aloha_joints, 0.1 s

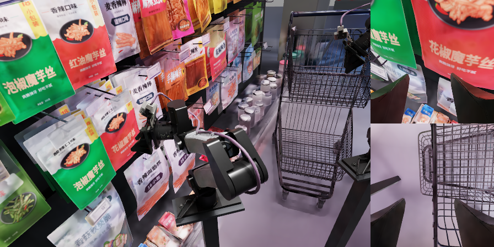R joints -29 115 119 -92 -37 -83, 364 -432 953, 32 52 -79, 82 -57 -4, 66. L joints 15 43 13 23 -59 -5, 182 510 926, 27 96 -6, 96 -27 -1, 56. Camera -478 394 1431, 81 -8 -58, -18 -98 -12
[0.264, 0.747, 0.227, 0.409, -1.029, -0.087, 0.65, -0.515, 2.016, 2.080, -1.605, -0.649, -1.448, 0.76]

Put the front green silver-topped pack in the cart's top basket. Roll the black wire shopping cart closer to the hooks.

[0.344, 0.991, 0.141, 0.785, -1.184, -0.038, 0.65, -0.522, 2.029, 2.119, -1.620, -0.690, -1.503, 0.74]
